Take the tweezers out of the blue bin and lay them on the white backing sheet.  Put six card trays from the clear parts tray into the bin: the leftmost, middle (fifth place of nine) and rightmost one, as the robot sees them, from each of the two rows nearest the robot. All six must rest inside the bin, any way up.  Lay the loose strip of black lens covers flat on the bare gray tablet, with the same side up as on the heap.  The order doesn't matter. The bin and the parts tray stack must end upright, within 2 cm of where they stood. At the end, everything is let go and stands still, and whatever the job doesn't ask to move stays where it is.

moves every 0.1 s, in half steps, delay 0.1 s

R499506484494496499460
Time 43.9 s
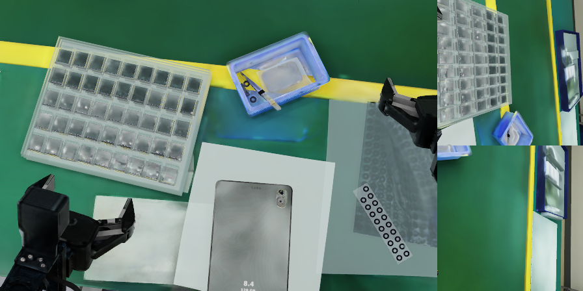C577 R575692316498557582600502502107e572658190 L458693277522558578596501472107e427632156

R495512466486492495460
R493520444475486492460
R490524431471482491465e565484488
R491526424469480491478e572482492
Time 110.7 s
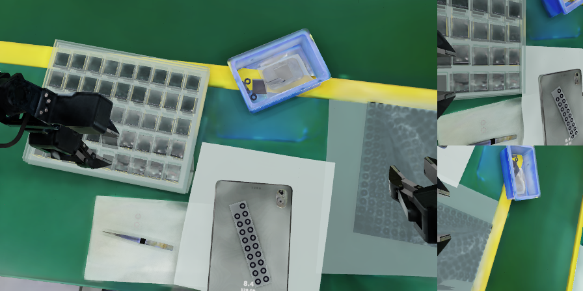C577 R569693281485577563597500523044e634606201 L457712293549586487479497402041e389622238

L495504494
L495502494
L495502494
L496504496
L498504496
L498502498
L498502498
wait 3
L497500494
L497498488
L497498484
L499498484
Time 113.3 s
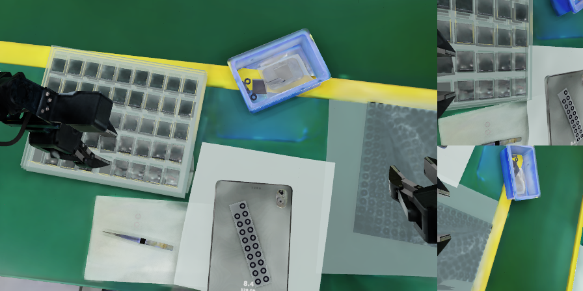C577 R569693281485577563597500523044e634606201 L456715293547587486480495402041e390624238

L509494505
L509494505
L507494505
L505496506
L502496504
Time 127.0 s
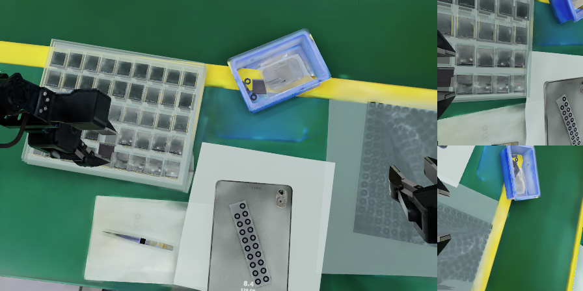C577 R569693281485577563597500523044e634606201 L456715294548587489485495401041e389623238

L507494509
L507494509
L507494509
L505494508
L503496506
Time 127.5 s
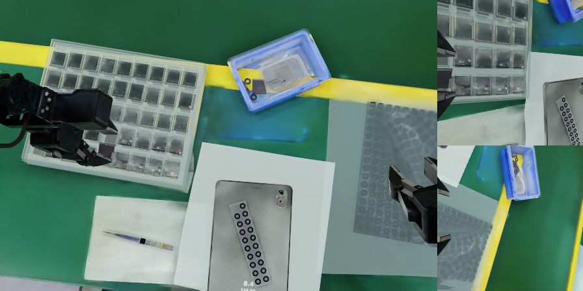C577 R569693281485577563597500523044e634606201 L456715294549587489485496401041e390623238

L502498504
hold
hold
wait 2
L500500500500500500460
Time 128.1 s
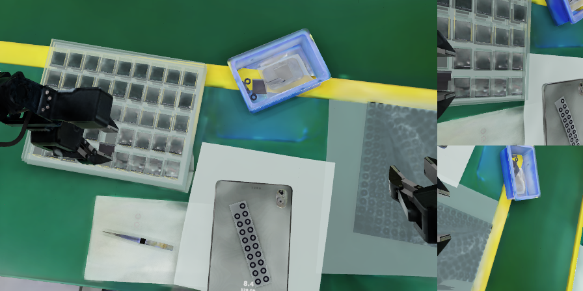C577 R569693281485577563597500523044e634606201 L457715295549587490485497401041e390624238

L500500500500500500460
L500500500500500500471
L500500500500500500491
hold
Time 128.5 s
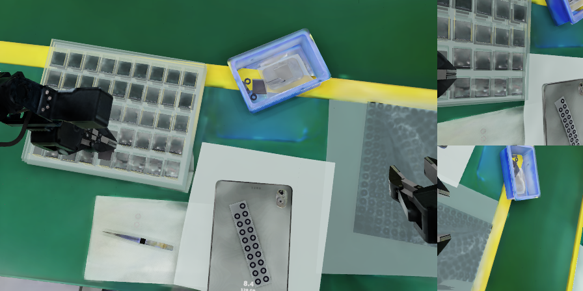C577 R569693281485577563597500523044e634606201 L457715295549587490485497401000e390623238

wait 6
L500480500500498500500
L500460500500496500500
L526460516506488501500
L555470529510482503500
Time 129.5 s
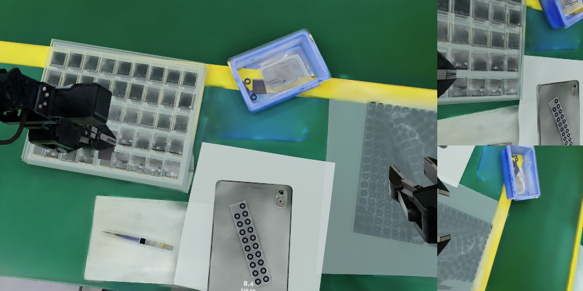C577 R569693281485577563597500523044e634606201 L458710297548587494490498401000e390623238

L589482534510482499500
L602490541510480499500
L606496545512478499500
L608496544512480499500
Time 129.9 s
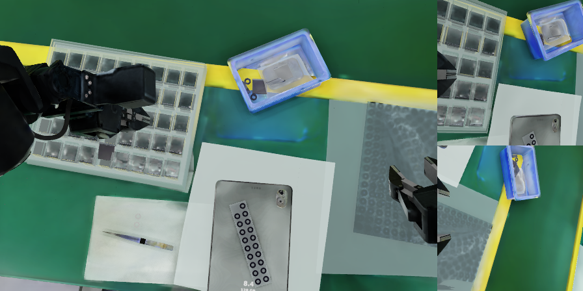C577 R569693281485577563597500523044e634606201 L476707305547588509505507400000e398630243

L606498541510480501500
L606498543510480501500
L606500543510480499500
L604500543510480499500e608548520
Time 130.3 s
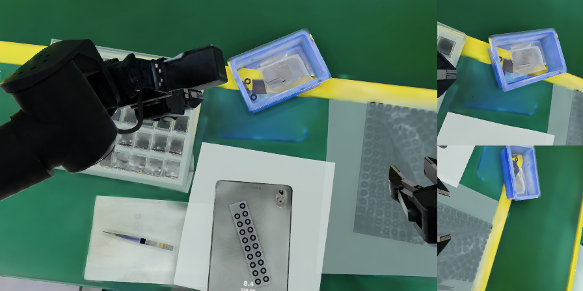C577 R569693281485577563597500523044e634606201 L494707314544587521519514403000e413639248

L604500543508480501500e614542518
L606500541508478499500
L596500540510480499500
L586502536508482501500
